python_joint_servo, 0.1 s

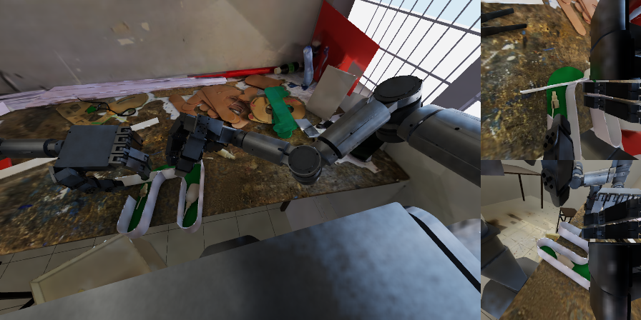R joints -11 87 146 101 -22 -65 -19, 309 68 223, -49 58 -65, -80 -2 59, 57, tips -108 -42 149, -132 -101 152, -108 -119 150, -51 -80 42, -35 -101 41. L joints -146 -62 -76 57 61 105 84, 391 260 119, 12 -2 -99, 49 -87 8, 57, tips -110 51 145, -128 110 148, -104 128 147, -47 84 40, -29 104 41. Torso joints 96. Base. Head -14 52. Camera 34 -16 568, 59 -15 -79, -25 -97 0
right.servo_j([-0.197, 1.527, 2.554, 1.759, -0.392, -1.135, -0.331])
right.gripper.move(0.057)
right.move_thumb(-0.108, -0.042, 0.149)
right.move_index(-0.132, -0.101, 0.152)
right.move_middle(-0.108, -0.119, 0.150)
right.move_ring(-0.051, -0.080, 0.042)
right.move_little(-0.035, -0.101, 0.041)
left.servo_j([-2.542, -1.082, -1.331, 0.994, 1.065, 1.827, 1.460])
left.gripper.move(0.057)
left.move_thumb(-0.110, 0.051, 0.145)
left.move_index(-0.128, 0.110, 0.148)
left.move_middle(-0.104, 0.128, 0.147)
left.move_ring(-0.047, 0.084, 0.040)
left.move_little(-0.029, 0.104, 0.041)
torso.move(0.096)
base.move(0.000, 0.000, 0.000)
head.move(-0.251, 0.900)

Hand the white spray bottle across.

right.gripper.move(0.054)
right.move_thumb(-0.108, -0.042, 0.148)
right.move_index(-0.131, -0.101, 0.152)
right.move_middle(-0.108, -0.118, 0.150)
right.move_ring(-0.052, -0.080, 0.041)
left.servo_j([-2.557, -1.078, -1.335, 1.009, 1.055, 1.825, 1.429])
left.gripper.move(0.058)
left.move_index(-0.129, 0.112, 0.148)
left.move_middle(-0.106, 0.130, 0.147)
left.move_ring(-0.047, 0.084, 0.039)
base.move(0.000, 0.000, -0.001)
head.move(-0.249, 0.898)
